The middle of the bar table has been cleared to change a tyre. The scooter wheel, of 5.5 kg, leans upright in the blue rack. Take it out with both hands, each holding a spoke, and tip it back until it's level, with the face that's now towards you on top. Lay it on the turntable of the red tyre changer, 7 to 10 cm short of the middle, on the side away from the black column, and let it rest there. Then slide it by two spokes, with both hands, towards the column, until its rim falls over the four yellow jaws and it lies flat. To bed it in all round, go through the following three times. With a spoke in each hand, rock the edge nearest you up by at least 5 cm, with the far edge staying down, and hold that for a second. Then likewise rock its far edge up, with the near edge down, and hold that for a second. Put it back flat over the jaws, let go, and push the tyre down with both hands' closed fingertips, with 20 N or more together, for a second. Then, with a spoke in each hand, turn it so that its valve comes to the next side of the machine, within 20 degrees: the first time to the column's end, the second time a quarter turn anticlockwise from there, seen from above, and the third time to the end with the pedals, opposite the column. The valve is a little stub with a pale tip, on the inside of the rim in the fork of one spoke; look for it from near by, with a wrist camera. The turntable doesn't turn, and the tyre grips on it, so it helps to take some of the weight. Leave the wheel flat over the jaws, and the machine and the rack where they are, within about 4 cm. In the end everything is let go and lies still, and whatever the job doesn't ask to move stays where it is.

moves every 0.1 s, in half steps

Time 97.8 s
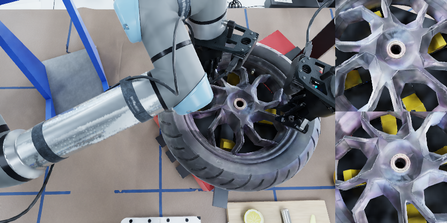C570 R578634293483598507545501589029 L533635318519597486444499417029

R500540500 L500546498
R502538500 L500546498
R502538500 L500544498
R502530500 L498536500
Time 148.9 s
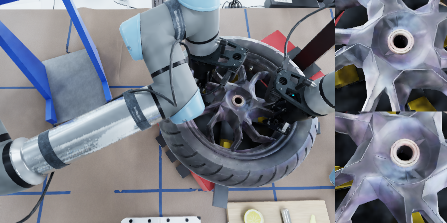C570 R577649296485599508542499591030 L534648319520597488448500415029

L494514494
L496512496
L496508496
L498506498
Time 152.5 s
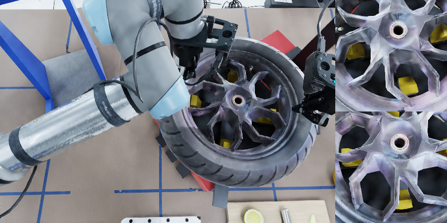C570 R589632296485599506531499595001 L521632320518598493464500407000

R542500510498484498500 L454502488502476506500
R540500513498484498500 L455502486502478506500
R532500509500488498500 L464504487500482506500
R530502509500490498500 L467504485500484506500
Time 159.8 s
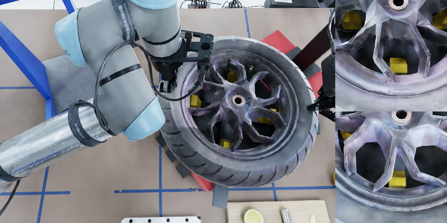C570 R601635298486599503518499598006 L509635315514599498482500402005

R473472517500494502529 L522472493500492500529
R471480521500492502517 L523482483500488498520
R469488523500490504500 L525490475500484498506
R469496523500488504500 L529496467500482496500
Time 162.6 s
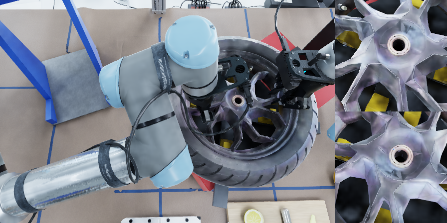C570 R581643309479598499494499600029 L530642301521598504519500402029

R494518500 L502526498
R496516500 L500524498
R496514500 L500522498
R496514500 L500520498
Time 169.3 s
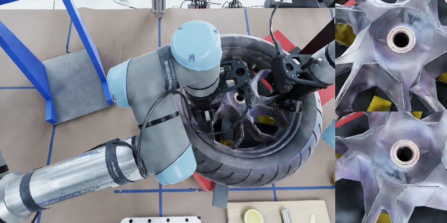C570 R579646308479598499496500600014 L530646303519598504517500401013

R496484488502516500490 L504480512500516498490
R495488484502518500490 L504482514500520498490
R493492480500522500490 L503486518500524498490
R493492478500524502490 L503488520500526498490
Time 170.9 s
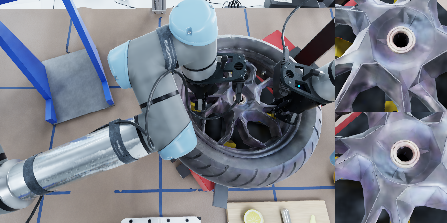C570 R578647301480598505523500597014 L530646309520598498490500401013

R496506500 L506502502
R496506500 L506502500
R494506500 L506502500
R494504500 L506502498
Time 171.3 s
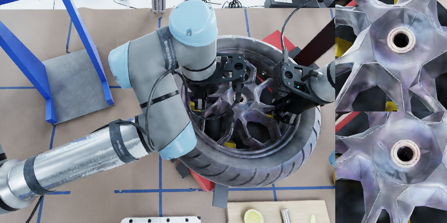C570 R578648301480598505523500597014 L530647309520598498490500401013

R494504500 L504504498
R494504500 L504502498
R494504500 L506502498
R494504500 L506502498
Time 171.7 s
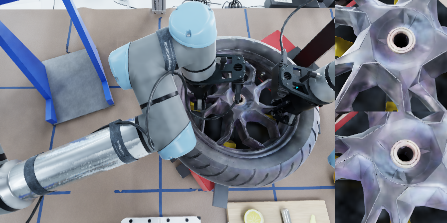C570 R578649301480598505523500597014 L530648309520598498490500401013

R496502500 L506502498
R496504500 L506504498
R494504500 L506504498
R494502500 L504502498
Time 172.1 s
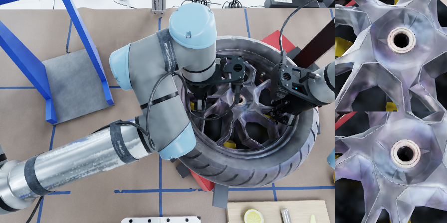C570 R578649301480598505523500597014 L530649309520598498490501401013

R494502500 L504502498
R496500498 L504502496
L504502496
L504500496
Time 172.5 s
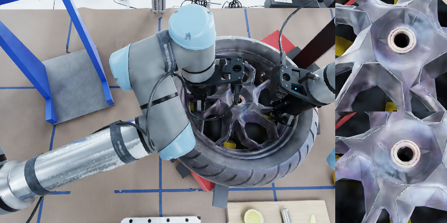C570 R578650301480598505523500597014 L530649309520598498490501401013

L504498496
L504498498
L504496498
L504496498
L504496498
L504496498
L504496498
L504496498
L504496498
L504496498
L506496498
L506496498
R498498502 L506494498
R498496502 L506490498
R498496502 L506490498
R498494502 L506488498
R498492502 L506486498
R498490502 L506484498
R496488502 L506482500
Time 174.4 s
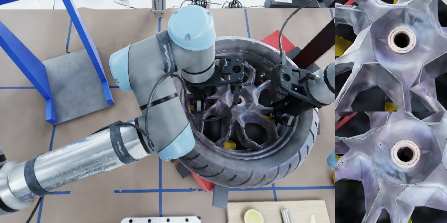C570 R578649301480598505523500597014 L530649309520598498490500401013

R496486502 L506480500
R496484504 L506480500
R498484504 L506478500
R498484504 L506478500
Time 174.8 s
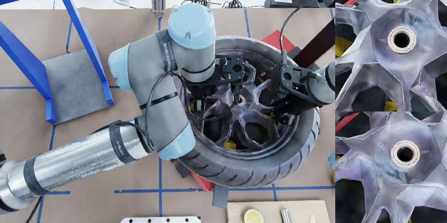C570 R578648301480598505523500597014 L530648309520598498490500401013

R498484504 L506476502
R498484504 L508476502
R498484506 L508476504498500498490
R498484506498500500490 L508476504
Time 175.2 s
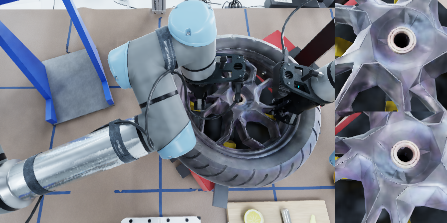C570 R578647301480598505523500597014 L530647309520598498490500401013

R498482506 L508476504496500498490
R498482508496500502490 L506476504494502500490
R498482508 L506476504494502500490
R498482508494500502490 L506476506494502500490
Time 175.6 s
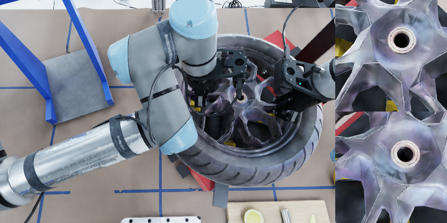C570 R578645302480598503523501597014 L530645310520598496490498401013

R498482508494500502490 L506476506494500500490
R498484508492500502490 L506478506492500500490
R500500500500500500490 L500500500500500500490
L500500500
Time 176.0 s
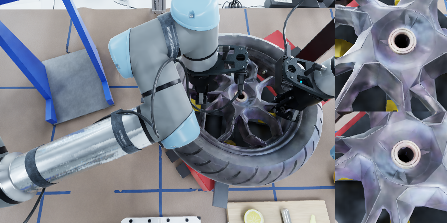C570 R578644302479598502523503597014 L530644310519598494490496401013

R500510496 L500512494
R498520492 L498520490
R498528488 L497528486
R497532486 L497532484
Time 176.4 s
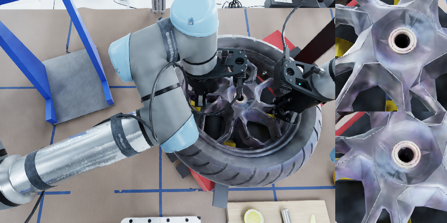C570 R578646301479598503523502597014 L530645310519598495489497401013

R497536486 L497534482
R497538486 L499536482
R497540484 L499536482
R497544484 L499538480
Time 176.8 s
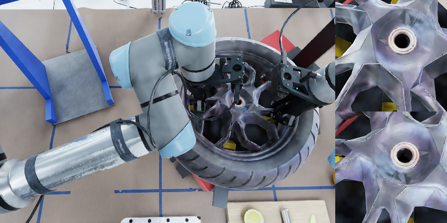C570 R578649300479598503523502597014 L530649308520598495489498401013

R495552478 L497540480
R495560474 L495538480
R495558474 L493536480
R497566470 L493546476
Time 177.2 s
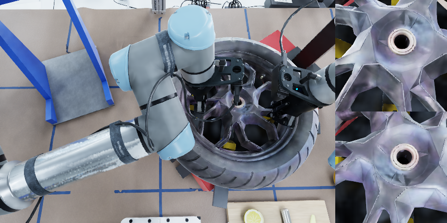C570 R578649300479598504523501597014 L531650308521598496489499401013

R497566470 L491544476
R497564470 L491542476494500504490
R497564470 L491542476494500504490
R499558468494500498490 L491540476494500504490
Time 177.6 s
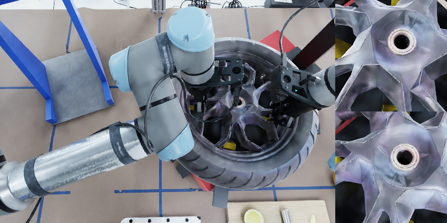C570 R577650300478597505523500597014 L531650308521598497489499401013

R499558468 L491540476494500504490
R501558468494500496490 L491540476494500504490
R501558468494500496490 L491540476494500504490
R501548470492500496490 L489536476494500504490
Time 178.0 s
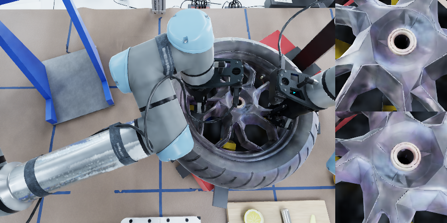C570 R577651300478597506523499597014 L531651308522598497489500401013

R503544468492500496490 L489536476492500504490
R503544468492500496490 L489536476492500504490
R503542470492500496490 L489534476492500504490
R503540468492500496490 L489534476494500506490
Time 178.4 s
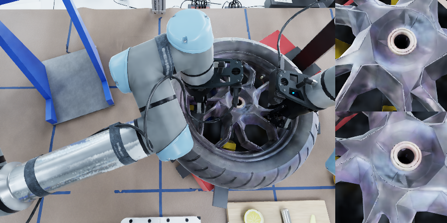C570 R577652300478597506523499597014 L531651308522598497489499401013

R503540468492500496490 L489532478494500506490
R503538470492500496490 L489534476494500506490
R503536468492500496490 L489532478494500504490
R503538470494500496490 L489532478494500504490
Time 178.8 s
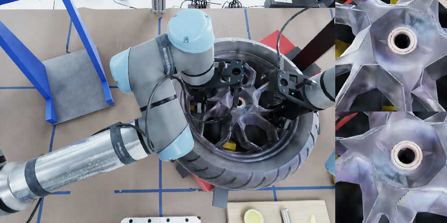C570 R577652300478597506523499597014 L531651308521598496489499401013

R503536472494500496490 L489532478494500504490
R503536470494500496490 L489532478494500504490
R503536472494500496490 L489530478494498504490
R503534472492500496490 L489532478494498504490
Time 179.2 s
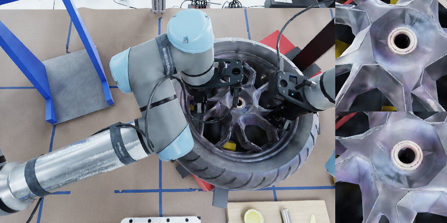C570 R577653300478597507523499597014 L531651308522598496489499401013

R503534470492500496490 L489530478494498504490
R503534472492500496490 L489530480496500504490
R503534472492500496490 L489530480496500504490
R503530472492500496490 L489530480496500504490
